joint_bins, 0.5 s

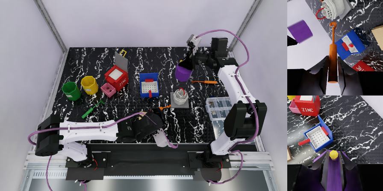R joints 2 94 84 -27 -51 -29, 423 -169 255, 48 79 -38, 86 -51 0, 15. L joints -79 81 57 -17 -26 81, 183 -45 191, 56 -58 -59, -25 56 -79, 16. Camera -176 11 952, 51 1 -86, 0 -100 -1

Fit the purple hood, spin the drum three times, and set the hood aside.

128 160 142 156 136 134 0 128 128 128 128 128 128 0
